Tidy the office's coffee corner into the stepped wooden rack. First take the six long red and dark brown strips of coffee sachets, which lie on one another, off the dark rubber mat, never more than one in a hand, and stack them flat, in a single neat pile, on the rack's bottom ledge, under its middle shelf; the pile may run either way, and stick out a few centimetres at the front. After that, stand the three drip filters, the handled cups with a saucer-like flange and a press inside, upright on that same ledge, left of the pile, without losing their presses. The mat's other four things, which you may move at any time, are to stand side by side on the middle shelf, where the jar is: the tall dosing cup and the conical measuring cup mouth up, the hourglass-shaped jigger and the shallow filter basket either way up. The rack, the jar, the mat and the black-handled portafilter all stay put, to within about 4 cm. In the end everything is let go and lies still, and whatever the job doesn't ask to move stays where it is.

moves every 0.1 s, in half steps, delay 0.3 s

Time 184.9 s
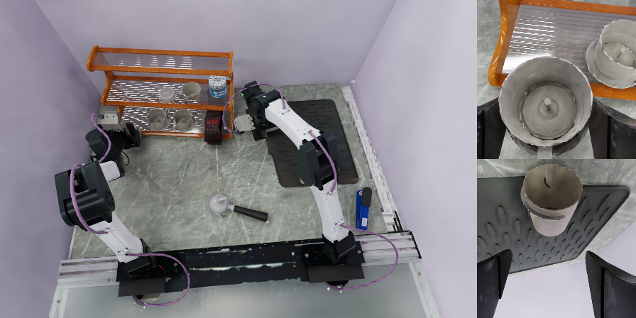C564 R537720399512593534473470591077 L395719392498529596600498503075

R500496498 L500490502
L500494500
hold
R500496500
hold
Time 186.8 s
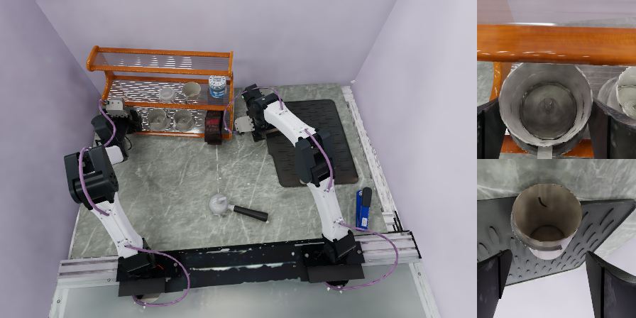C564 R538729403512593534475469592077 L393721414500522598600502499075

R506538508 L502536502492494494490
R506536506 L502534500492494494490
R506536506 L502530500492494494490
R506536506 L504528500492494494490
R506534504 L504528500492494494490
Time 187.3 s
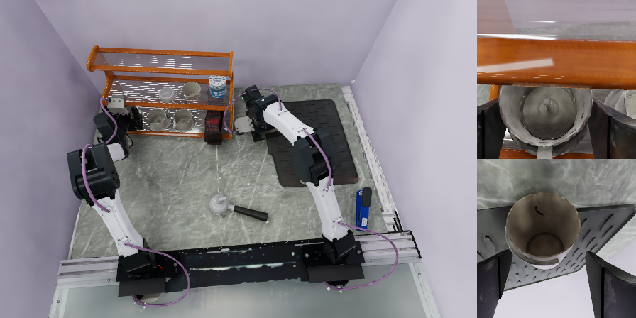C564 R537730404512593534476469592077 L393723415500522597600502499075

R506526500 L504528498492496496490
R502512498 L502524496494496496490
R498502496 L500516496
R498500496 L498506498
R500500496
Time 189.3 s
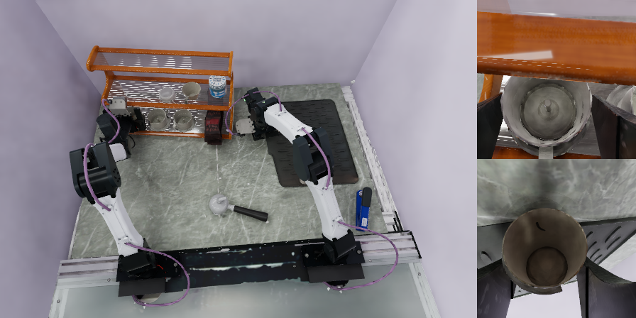C564 R538736405511594533476470592056 L393726415498525597600500503087

R496444494506502504490 L501448480506502502500
R496432494508502504490 L502442466506502502500
R497424486506502506490 L501446440
R497420476504504508490 L503456422
R498416458499508514490 L506458402500502502500
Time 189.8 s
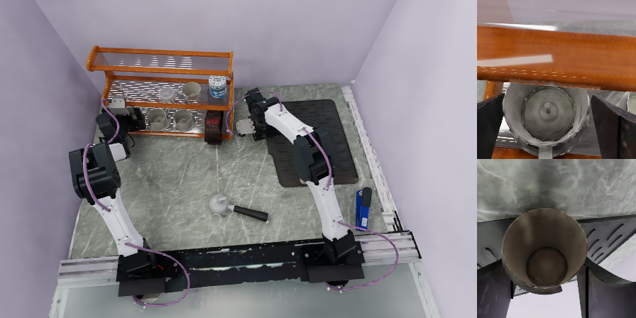C564 R539734403511594533476471592056 L394722414498523597600500502087

R501418442493510520490 L510450392500506502500
R502426430488516529490 L527436381502512504500
R502432424484520539490 L543428378502518504500
R503444422483528549490 L569434380498530504500
R501454422483532559490 L591448385494540504500
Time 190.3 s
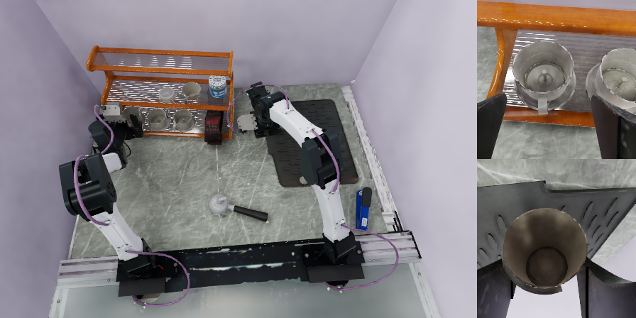C564 R539721397505595531481470593056 L396714398499523597600499501087

R498464432484538567490 L616466403490552503500
R487468443490540574490 L635484414484560501500
R468470460499542578490 L649498427480564501493
R456470471505544582490 L660508431478566501493
R445470483513544583490 L654512439480562499494
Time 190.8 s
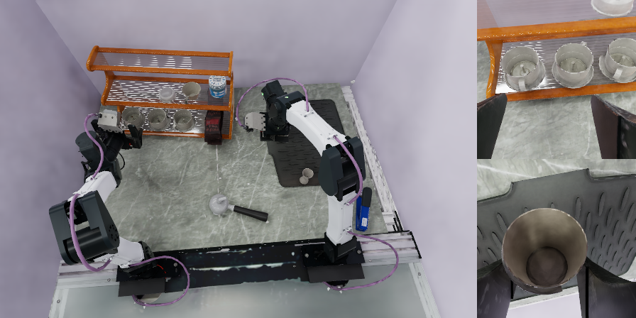C564 R542715381482596521506479598056 L410695380518518597598505481087

R440468497519544583490 L639506444482556501500
R437470510523544579490 L609500448486544499500
R435470522528542576490 L587490451490534501500
R432478534530540570490 L558496459492522500500
R429486542530540566490 L542504468490514499500
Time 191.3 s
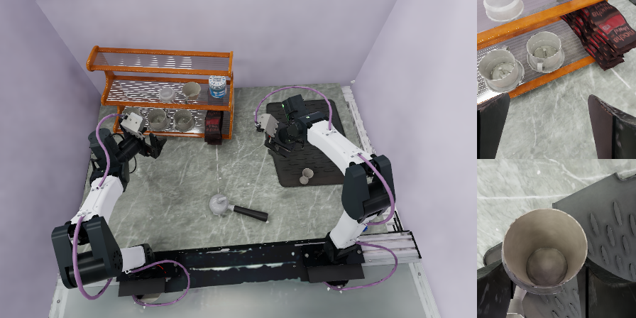C564 R539716369454584530539488591056 L438693371551525582585503447081

R427484546533538560490 L525512479490510499500
R423476546537536558490 L513516487490506499500
R427464548541536554490 L507512490494504500500
R433458550545538553490 L506508492496504500500
R441452553545538549490 L504506492
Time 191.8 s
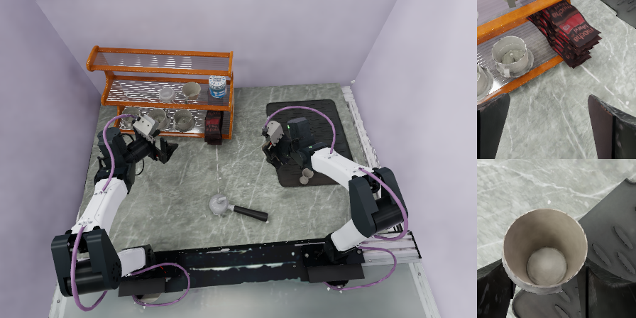C564 R531725366443566548562497578056 L445692367558527577580501440081

R447456553543538547490 L504506492
R457458550540534540490 L504506492
R465458546538532536490 L504504494
R473450543534526532490 L502502496
R478446541530520528490
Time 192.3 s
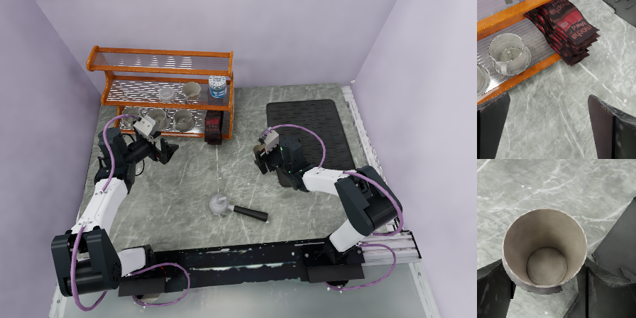C564 R522727367441546567575499566056 L445692366558528576579501439081

R484448535525514521490
R488454531521512517490
R489466523515508513490
R489472519513506511490
R489476517511504511490
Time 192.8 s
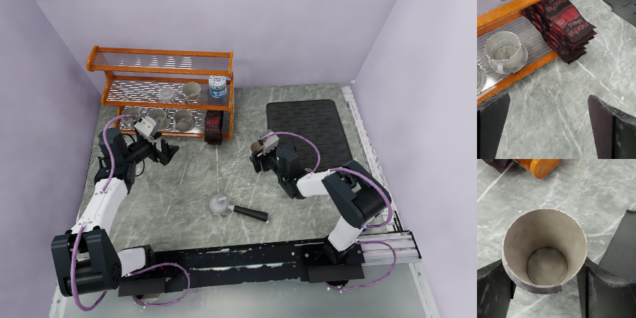C564 R520724370445534576581500559056 L446693366559529575579500438081

R491478516510504509490
R493478514510502509490
R493478512508502506490
R493482510506500504490
R496490506
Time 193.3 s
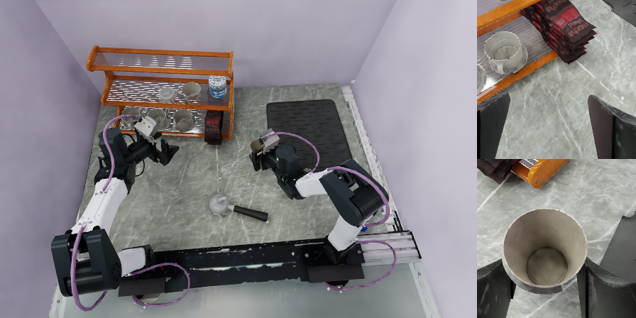C564 R519723372446530578582501557056 L446693366559529575579500438081

R496494504
R496496504
R498496504
R496496502
hold
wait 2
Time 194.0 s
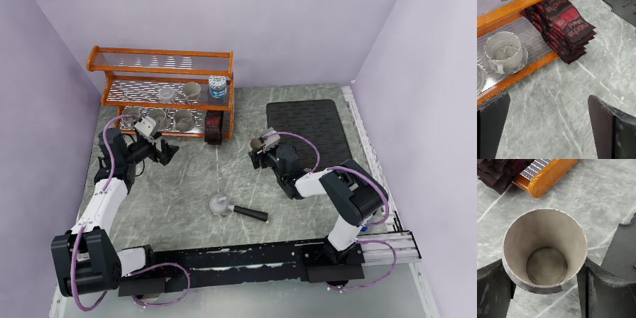C564 R519721373445527579583501556056 L446693366559529575579500438081

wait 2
R500512498
R502518498
R502530498500500496490
R502536498
R500538500504500496490
R502540500506500496490
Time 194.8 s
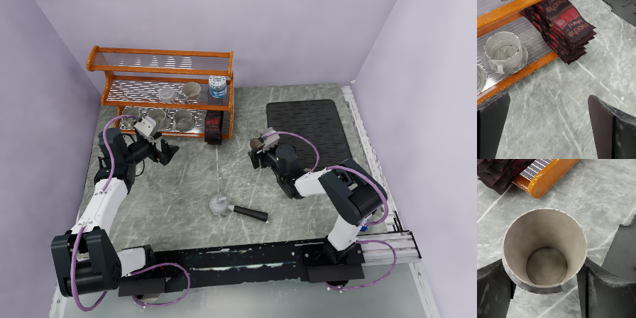C564 R519723373446528579582501557056 L446693366559529575579500438081

R504536500508500496490
R506534498510500497490
R508522498510502499490
R508516498510502499490
R508506496508502498490
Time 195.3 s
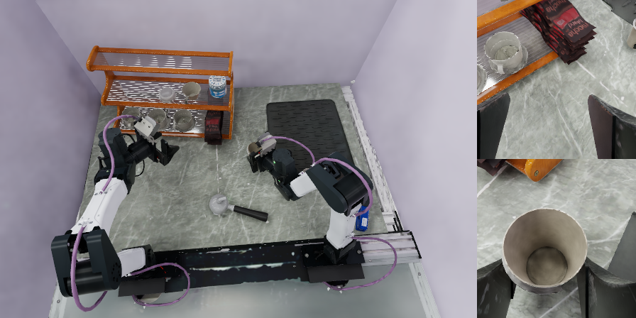C564 R518733373445530578582499557056 L446693366559529575579500438081

R510502495508502498490
R510502495506502498490
R512504493
R513508491
R515510491
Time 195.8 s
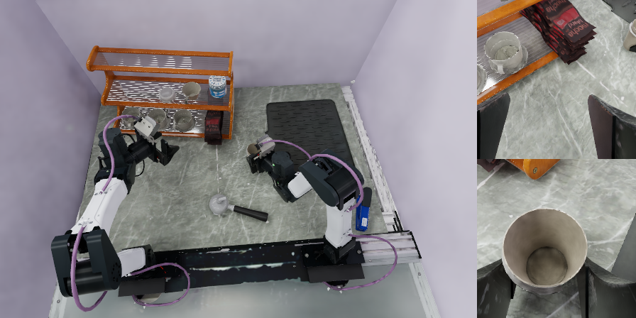C564 R517733374445526579582498557056 L446693366559529575579500438081

R513510491
R508506494
R504502498
hold
hold
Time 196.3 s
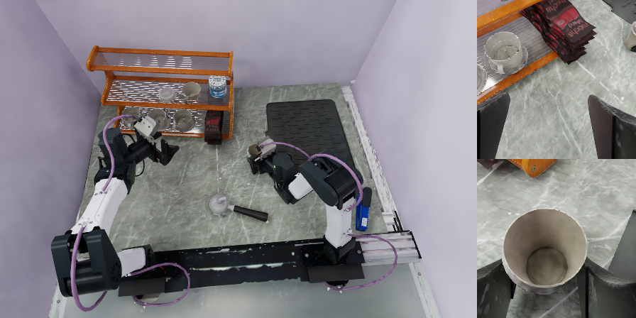C564 R518734373446526580582497557056 L446693366559529575579500438081

hold
R500502500498500500533 L500500502
R500502500498500500533 L502500502
R500502500498500500529 L500500502
L500500500
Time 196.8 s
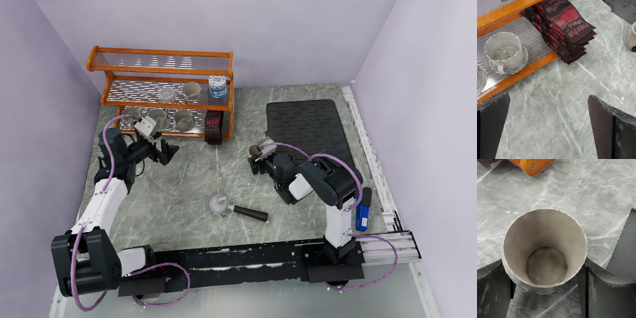C564 R519734373446526580582496557058 L446693366559529575579500438081

R500488500500500502500
R500472500504500504500
R502464496
R504458492
R509458486
R513466483
